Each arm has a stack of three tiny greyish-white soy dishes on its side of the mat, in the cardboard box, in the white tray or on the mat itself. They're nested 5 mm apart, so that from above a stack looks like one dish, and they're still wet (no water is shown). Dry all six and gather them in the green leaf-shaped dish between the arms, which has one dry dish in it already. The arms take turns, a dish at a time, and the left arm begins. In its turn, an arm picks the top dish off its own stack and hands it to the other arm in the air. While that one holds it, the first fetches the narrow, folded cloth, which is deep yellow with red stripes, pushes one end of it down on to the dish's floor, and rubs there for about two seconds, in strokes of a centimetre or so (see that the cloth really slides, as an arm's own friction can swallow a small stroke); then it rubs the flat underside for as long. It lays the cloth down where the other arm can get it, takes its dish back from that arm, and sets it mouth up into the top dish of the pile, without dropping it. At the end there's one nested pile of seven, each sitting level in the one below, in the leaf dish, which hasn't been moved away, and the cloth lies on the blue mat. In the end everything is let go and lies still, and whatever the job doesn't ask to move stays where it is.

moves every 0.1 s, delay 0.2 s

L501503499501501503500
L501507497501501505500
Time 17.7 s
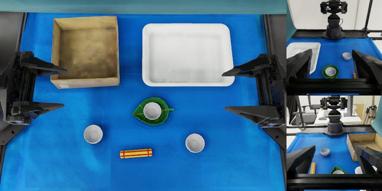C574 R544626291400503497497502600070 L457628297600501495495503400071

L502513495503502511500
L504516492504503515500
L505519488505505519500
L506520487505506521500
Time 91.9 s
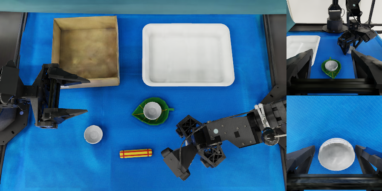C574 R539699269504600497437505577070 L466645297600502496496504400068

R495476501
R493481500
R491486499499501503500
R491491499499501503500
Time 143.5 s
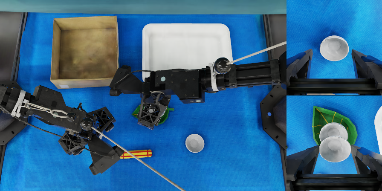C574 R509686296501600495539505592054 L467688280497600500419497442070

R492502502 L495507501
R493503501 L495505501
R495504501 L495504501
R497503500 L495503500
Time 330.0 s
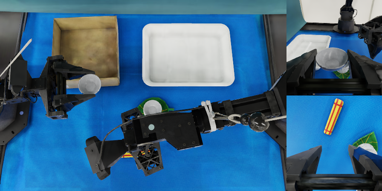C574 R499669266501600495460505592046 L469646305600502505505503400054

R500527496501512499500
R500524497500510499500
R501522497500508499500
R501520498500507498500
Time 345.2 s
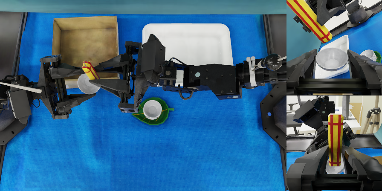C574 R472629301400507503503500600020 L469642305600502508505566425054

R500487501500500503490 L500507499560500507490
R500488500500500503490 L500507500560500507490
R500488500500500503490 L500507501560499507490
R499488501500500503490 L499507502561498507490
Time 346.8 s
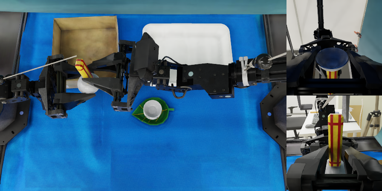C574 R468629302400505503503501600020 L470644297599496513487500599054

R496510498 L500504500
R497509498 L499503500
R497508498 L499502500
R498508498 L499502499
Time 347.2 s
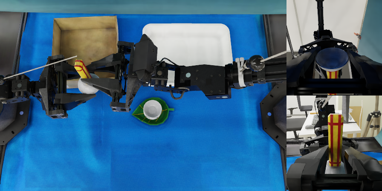C574 R467630302400504503503501600020 L470644297599497513487500599054

R498508498
R498508498
R498506498
R498505498
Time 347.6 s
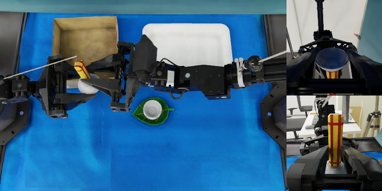C574 R467630302400503503503501600020 L470645298599498513487500599054

R499504498
R499504499
R500504500
R499503500
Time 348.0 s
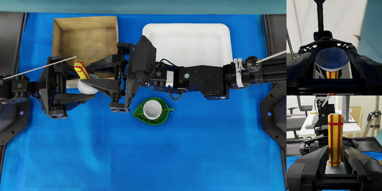C574 R466631302400504503503501600020 L469645297599498513487500599054

R499501500
R499500500 L501498500
R496501500
R493499500 L501498501
R497500500
R504501498
R508501499
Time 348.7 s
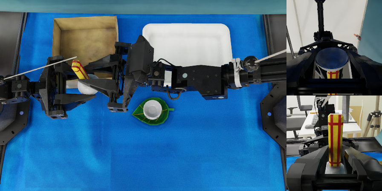C574 R465631302400504503503501600020 L469645297599498512488500599054

R511501499
R506501499
R500501500
R495500500
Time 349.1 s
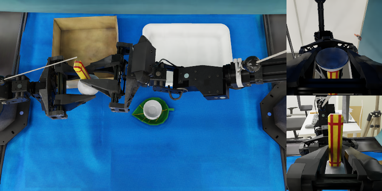C574 R466631302400504503503501600020 L469645297599498512488500599054

R492501500
R497501500
R504501499
R508500499
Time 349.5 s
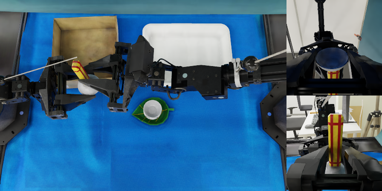C574 R465631302400504503503501600020 L469645297599498512488500599054

R511501499
R506501499
R499503500
R495502500
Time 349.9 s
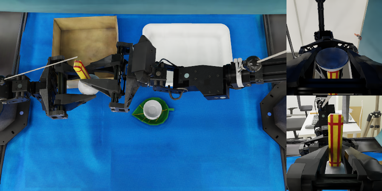C574 R466630302400504503503500600020 L470645297599498512488500599054

R492501500
R497502500
R504502499
R508502499
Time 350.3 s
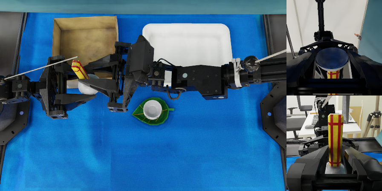C574 R465630302400504503503500600020 L470645297599498512488500599054

R511502499
R514495497500500494490
R517488496499499489490
R524488485497498484490
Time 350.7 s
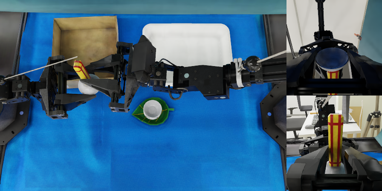C574 R466630302400503503503500600020 L470645297599498512488500599054

R531489476496496482490
R525490478497496488490 L499503499
R522499476498496488490 L499503499483501499490
R522511476497496485490 L499502499466501498490
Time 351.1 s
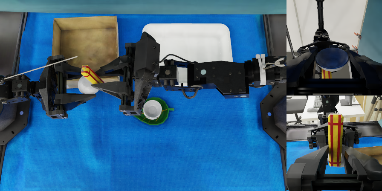C574 R474630297403524500501503600020 L470644297599497512488500599054

R517507481497497489490 L499503499473501499490
R516510480496497489490 L499503499468500499490
R517516479495497486490 L499504500456500498490
R514513483496498489490 L499503499462500498490
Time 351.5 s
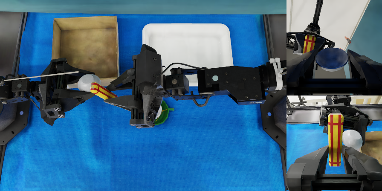C574 R479635290409541496498505600020 L469643298599498513489533594054

R515513479497497488490 L500503498461501498490
R516518478498497486490 L500503498453501497490
R513513482498498489490 L500503498462501498490
R512514481498498488490 L499504497461501498490
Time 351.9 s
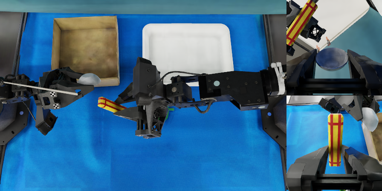C574 R484642285416554492496509600020 L469642300599500514490571570054

R512519480498498486490 L500503498453501497490
R509514482499498489490 L500503497462501498490
R510516480499498488490 L500503497461501498490
R511518478499498486490 L500503497453501497490
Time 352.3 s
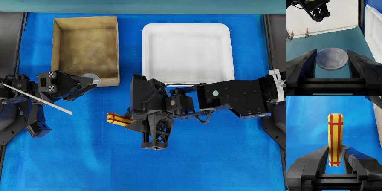C574 R490652278430570488495512599020 L469641302599502512496599515054

R509514482499498488490 L500503497462501498490
R507517482500498488490 L499503497459501498490
R506522483500499486490 L500502497451501497490
R504516486500499489490 L500502497462501498490
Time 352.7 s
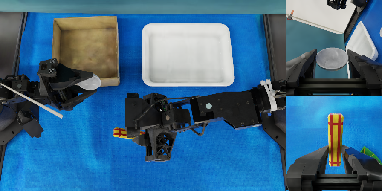C574 R494660271443581486495513599020 L469642304599503510501593464054

R501519489501499488490 L500502497462501498490
R498526492502499487490 L500501497454501497490
R498521493502499489490 L500501497463501497490
R499523493502499488490 L500501497463501497490
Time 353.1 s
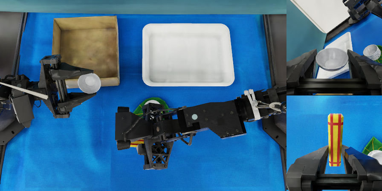C574 R496670268459590487495512599020 L469644306600504508504561421054

R497525492503499487490 L500501498457501497490
R498522493502500489490 L500502498466501498490
R498518493502500490490 L500503498484501500490
R497516494502500491490 L501502498496500501490
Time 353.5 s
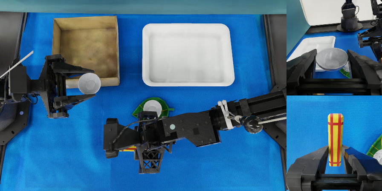C574 R497682266476597490496510599020 L469646306600502506506512401054

R497516494502499491490 L501502498
R497511495501499493490 L500501498
R497503496501500497490 L500501497
R496500496501500498490 L500501497
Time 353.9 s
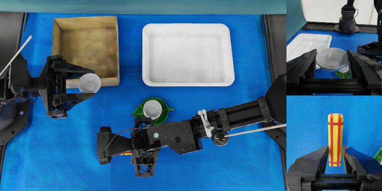C574 R497691264490599492496507600020 L469646306600502506506502400054

R496500496500500498490 L500501498
R496501496500500498490 L500500498
R496500497500500499490 L500500499
R496500497501500499490
